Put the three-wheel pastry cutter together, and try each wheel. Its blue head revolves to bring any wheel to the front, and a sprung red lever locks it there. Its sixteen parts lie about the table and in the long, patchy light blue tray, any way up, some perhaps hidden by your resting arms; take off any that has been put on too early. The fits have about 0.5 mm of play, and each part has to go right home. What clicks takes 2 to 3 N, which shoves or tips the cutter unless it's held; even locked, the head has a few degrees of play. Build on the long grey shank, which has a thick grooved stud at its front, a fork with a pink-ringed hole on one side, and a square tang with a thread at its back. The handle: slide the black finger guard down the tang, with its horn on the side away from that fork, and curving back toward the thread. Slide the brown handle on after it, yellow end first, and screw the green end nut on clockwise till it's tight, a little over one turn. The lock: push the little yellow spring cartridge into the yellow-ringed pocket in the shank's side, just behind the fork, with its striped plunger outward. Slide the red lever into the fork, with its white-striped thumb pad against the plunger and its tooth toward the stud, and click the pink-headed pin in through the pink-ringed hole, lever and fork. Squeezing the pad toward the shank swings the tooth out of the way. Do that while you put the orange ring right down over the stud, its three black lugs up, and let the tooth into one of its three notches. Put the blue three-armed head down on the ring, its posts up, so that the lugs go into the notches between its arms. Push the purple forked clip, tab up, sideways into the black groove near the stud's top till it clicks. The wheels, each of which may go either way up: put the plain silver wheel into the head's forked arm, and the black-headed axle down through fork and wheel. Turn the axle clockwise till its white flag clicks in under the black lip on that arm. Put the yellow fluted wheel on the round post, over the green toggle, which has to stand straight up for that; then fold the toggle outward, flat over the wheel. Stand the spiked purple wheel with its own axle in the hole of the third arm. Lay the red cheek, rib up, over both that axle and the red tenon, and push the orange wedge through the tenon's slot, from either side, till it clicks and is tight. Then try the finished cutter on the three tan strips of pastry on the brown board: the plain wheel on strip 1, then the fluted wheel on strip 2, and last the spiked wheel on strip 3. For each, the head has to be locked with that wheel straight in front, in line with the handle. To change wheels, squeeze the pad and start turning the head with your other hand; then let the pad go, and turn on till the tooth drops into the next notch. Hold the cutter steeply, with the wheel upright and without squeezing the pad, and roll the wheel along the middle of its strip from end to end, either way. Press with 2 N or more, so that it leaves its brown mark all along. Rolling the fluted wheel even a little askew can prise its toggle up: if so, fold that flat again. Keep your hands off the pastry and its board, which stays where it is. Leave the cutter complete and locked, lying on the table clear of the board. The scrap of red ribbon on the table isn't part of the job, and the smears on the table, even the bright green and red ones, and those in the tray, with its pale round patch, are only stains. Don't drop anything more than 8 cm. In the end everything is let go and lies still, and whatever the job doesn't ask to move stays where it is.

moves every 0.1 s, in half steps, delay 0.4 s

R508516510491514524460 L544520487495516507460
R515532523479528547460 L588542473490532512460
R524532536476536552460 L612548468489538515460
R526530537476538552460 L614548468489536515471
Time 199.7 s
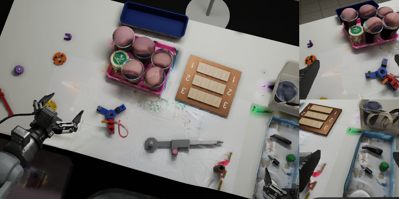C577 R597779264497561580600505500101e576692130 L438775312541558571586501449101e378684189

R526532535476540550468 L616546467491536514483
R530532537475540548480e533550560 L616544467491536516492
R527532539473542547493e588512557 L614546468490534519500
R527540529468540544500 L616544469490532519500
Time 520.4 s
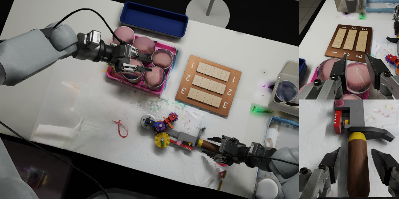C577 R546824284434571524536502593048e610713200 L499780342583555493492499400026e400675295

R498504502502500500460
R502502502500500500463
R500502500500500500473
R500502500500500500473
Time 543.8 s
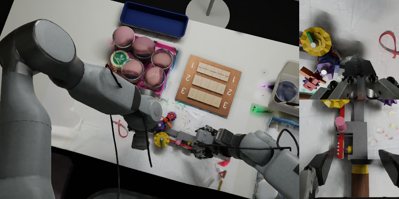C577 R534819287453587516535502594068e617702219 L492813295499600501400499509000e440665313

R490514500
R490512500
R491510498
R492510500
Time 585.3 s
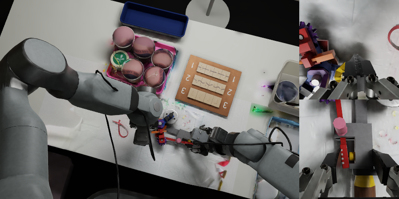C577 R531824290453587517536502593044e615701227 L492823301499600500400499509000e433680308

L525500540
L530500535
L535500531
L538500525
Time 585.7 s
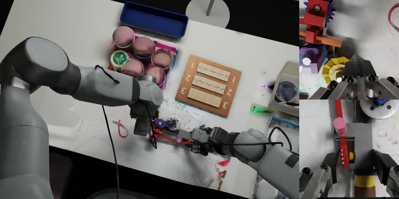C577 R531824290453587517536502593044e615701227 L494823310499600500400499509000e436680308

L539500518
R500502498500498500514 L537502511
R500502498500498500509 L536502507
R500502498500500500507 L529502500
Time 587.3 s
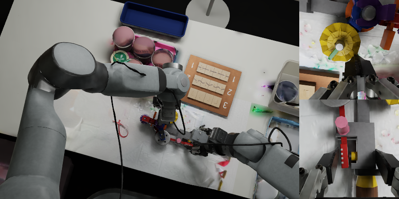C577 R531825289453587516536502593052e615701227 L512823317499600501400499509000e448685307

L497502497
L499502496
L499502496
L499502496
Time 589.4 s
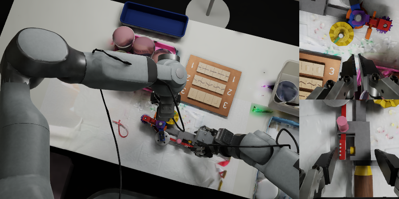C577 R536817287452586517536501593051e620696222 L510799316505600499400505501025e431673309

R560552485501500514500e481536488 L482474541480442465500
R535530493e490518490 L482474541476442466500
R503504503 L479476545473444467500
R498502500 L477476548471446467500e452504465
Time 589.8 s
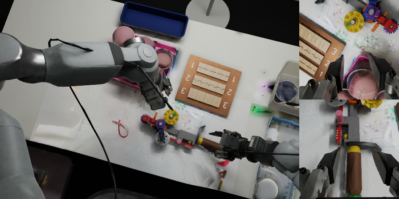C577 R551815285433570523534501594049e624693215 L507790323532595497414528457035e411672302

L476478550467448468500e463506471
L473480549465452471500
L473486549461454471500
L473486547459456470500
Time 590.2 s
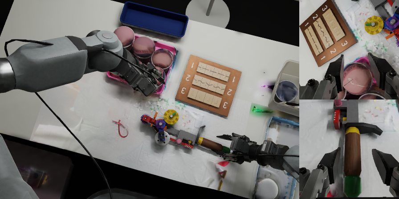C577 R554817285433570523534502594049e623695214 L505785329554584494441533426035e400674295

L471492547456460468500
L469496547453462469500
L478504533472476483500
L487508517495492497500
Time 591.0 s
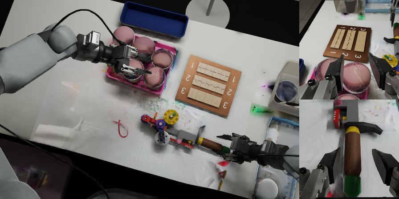C577 R554817285433570523534502594049e623696214 L499780341583555493492499400035e396683289

L499498504
L501500504
L499500504
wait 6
R486512501
R474522503
R470526502
R484520499
R490518500
R490516502
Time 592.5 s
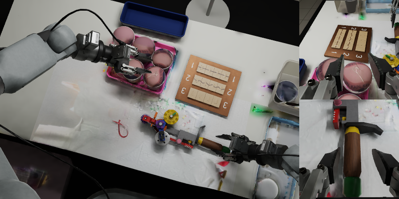C577 R550820286433570523534502594049e621697216 L499780341583555493492499400035e396683289

R488516501
R492514502
R492514502
R494512501
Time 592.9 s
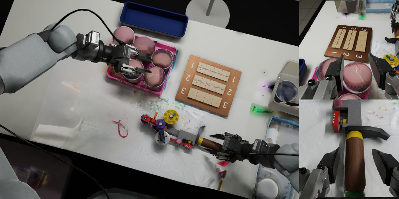C577 R547823286433570523534502594049e619700217 L499780341583555493492499400035e396683289

R494510499
R496508499
R498506498500500500460
R500504498500500500460
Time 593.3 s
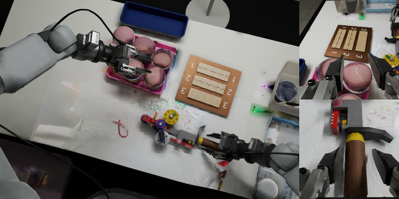C577 R545824287433570523534502594049e618702218 L499780341583555493492499400035e396683289

R502502498500500498462
R500502498502500500474
R500502498502500500474
R500502498500500500474
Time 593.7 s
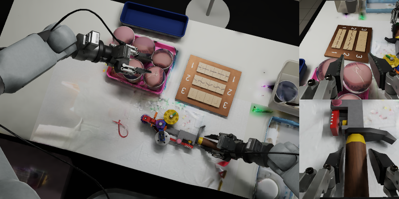C577 R545825287433570523534502594028e617702219 L499780341583555493492499400035e396683289

hold
hold
hold
hold
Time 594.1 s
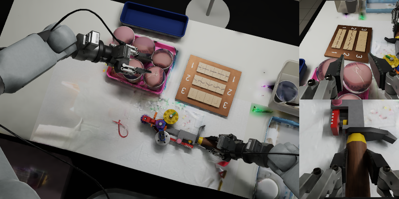C577 R545825287433570524534501594028e618701218 L499780341583555493492499400035e396683289

R500464498
R500428498
R491398498512494491490
R475386497523488485490
R455374489536478476490
R452372484544474468490e537436441
R450378504545470464490e524454460
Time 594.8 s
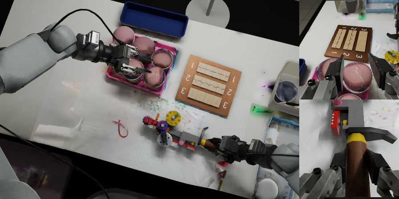C577 R548817285437574524534499594028e623695214 L499780341583555493492499400035e396683289

R452392523543468462490
R462396553542466456490
R472400561539466453490
R472398571536464449490
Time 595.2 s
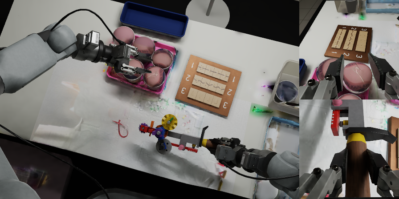C577 R543795283455582536509464593028e630683208 L499780341583555493492499400035e396683289

R473400573532462446490
R472402580529462445490e474512598
R473406583527462443490e464512610
R472414588521464442490
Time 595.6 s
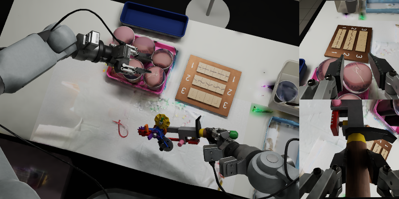C577 R541781293474585547475448581028e630681214 L499780341583555493492499400035e396683289

R474416598518464441490
R482436608514466442490e426482632
R492452614512470442490e419480617
R499474611507478445490
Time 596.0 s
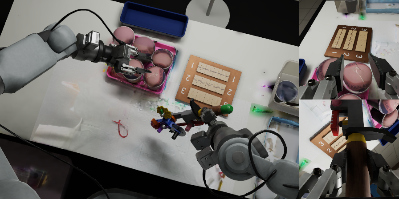C577 R538765307497583556434456562028e623682235 L499780341583555493492499400035e396683289

R501484612507480447490
R506510576505488466490
R507528542503494485490e466484532
R505522513e487486515
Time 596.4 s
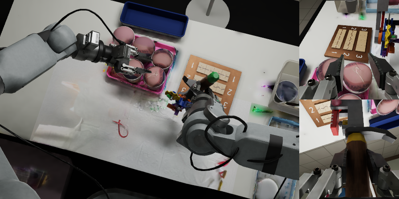C577 R534756327517577562410486542028e609678258 L499780341583555493492499400035e396683289

R502502508
R500492508
R497492507
R497492507
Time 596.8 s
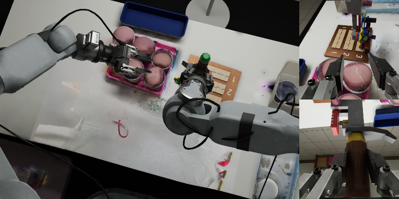C577 R535761336525573564407500536028e599675268 L499780341583555493492499400035e396683289

R497492507
R497492507
R497492507
R497494507
R499496504
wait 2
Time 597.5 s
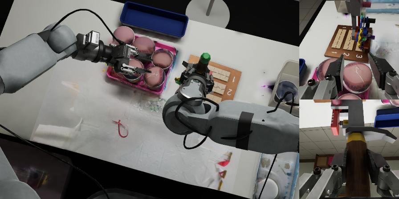C577 R535760337525572564407500536028e599675269 L499780341583555493492499400035e396683289

hold
R500504502
R500512502
R502516500
R502518498498498500490e492482512
R500516498e491476514
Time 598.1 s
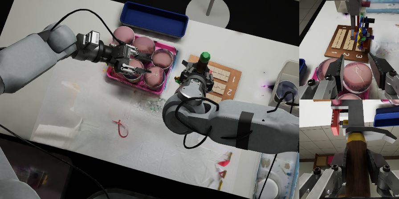C577 R535760337524572565407499536028e599674269 L499780341583555493492499400035e396683289

R504510501
R504512499
R502510498
R499508496e493496506
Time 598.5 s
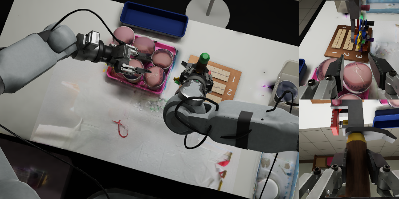C577 R535762337523572565406499535028e598674270 L499780341583555493492499400035e396683289

R500506498e493494506
R500504498
hold
R502502498
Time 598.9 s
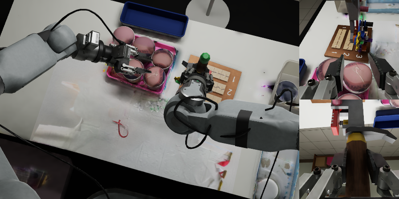C577 R535764337523572565406499535028e598672271 L499780341583555493492499400035e396683289

R502502498
R502502498
R502504498
R502504498
R502504498
R501504496
R501504496
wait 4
R503502497
R507504496
R511508494
R511510494
R520510490e508486498
R532510485e517482494
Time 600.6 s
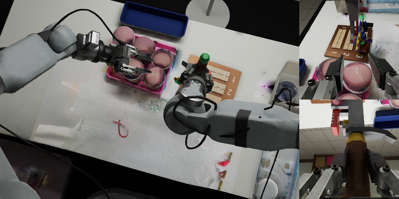C577 R536764337524572565406499535028e598671271 L499780341583555493492499400035e396683289

R541508481
R543510479
R539508480
R537508480
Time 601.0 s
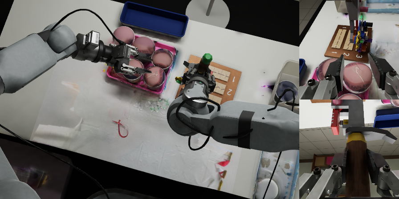C577 R539764337523572566406498535028e601669269 L499780341584555493492499400035e396683289

R541508479
R539508480
R537508480
R539508480
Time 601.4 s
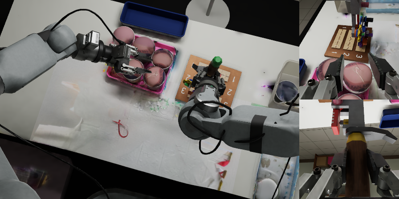C577 R545764335523572566406498535028e605667266 L499780341584555493492499400035e396683289

R537508480
R539508480
R535508480
R531508483
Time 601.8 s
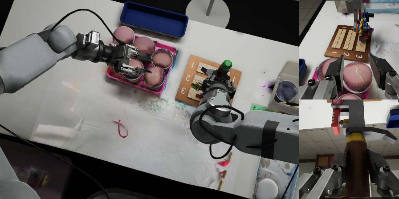C577 R552764332523572566406498535028e610666262 L499780341584555493492499400035e396683289

R523506485
R516506488
R514506489
R514506489
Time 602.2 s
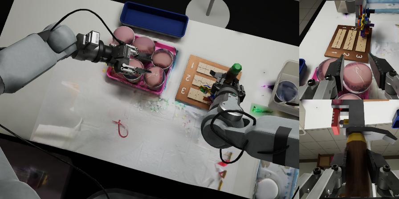C577 R558764330523572566407498535028e614664258 L499780341584555493492499400035e396683289

R516508488
R518508488
R518508488
R516508490
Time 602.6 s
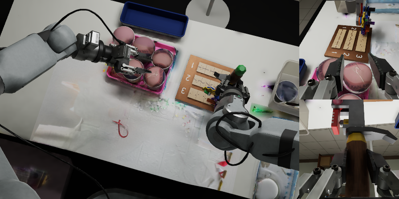C577 R560764329523572566406498535028e617663256 L499780341584555493492499400035e396683289

R509508492
R507508492
R507508492
R500500500500500500490
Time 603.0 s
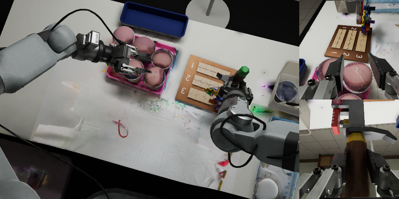C577 R562764328523572566406498535028e618663255 L499780341584555493492499400035e396683289

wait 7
R505500497
R511500496
R513502495
R507500496
R503478497
R502456500
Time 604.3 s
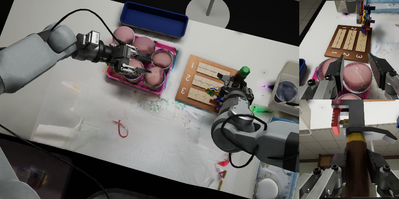C577 R563764328523572566407498536028e618662254 L499780341584555493492499400035e396683289

R493454495501506516490
R483464489502512530490
R479502468498520549490
R472532455498526566490e549544392
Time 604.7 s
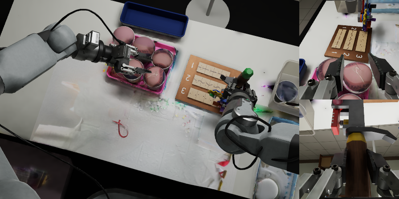C577 R565761326524573564407499535028e621661250 L499780341584555493492499400035e396683289

R476552446492534569490e543554383
R478556445488536568490
R476554452485536566490
R484560452483536563490
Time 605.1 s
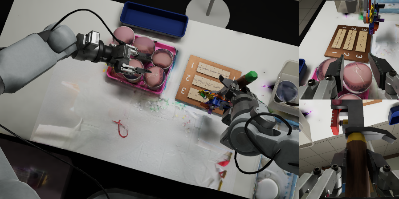C577 R560763319503580560421465550028e628663236 L499780341584555493492499400035e396683289

R481566451478536560490
R483570450474536559490
R484574452469536558490
R486578452465536556490e491542469
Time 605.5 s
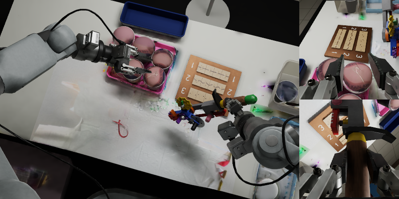C577 R555773309481582553454445570028e632670220 L499780341584555493492499400035e396683289

R486582452462534553490e486550481
R484584454460534551490
R485590456457530548490
R489596455454528544490
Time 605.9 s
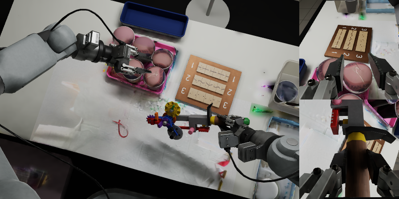C577 R550788297458581541497453588028e632676213 L499780341584555493492499400035e396683289

R493592467462522533490
R499584478474516522490
R501572494488508513490e463558508
R504566501497504505490e464554506
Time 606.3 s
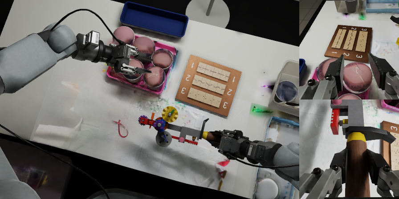C577 R545805287437573528529488595028e627687213 L499780341584555493492499400035e396683289

R506536507
R501510506
R498494509
R495492507
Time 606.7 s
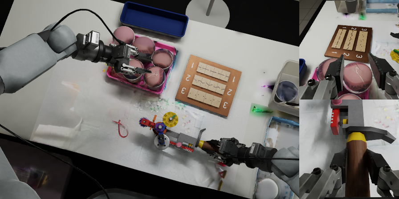C577 R545821283432569524535503594028e621697216 L499780341584555493492499400035e396683289

R495492507
R495492507
R495494507
R495494505
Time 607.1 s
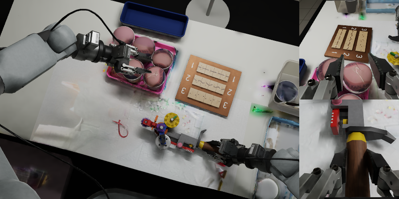C577 R546823283432570524536503593028e619700216 L499780341584555493492499400035e396683289

R497496503
R497496503
R497496503
R497496503
R497496503
R497498503
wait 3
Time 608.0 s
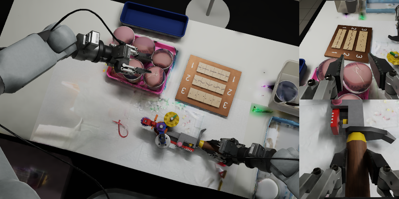C577 R545822284432569524536503593028e619700216 L499780341584555493492500400035e396683289

R500504500
R500508500
R502512500
R502512500
R502512498
R502512498
R502512498
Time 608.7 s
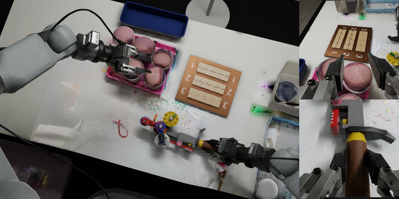C577 R545823284432569524536503593028e619701216 L499780341584555493492500400035e396683289

R502514498
R503510497
R505508495
R500500500500500500490
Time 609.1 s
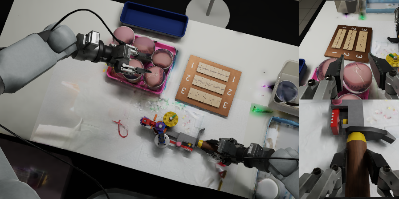C577 R545825284432569525536502593028e618702217 L499780341584555493492500400035e396683289

hold
hold
hold
R500500500500500500514
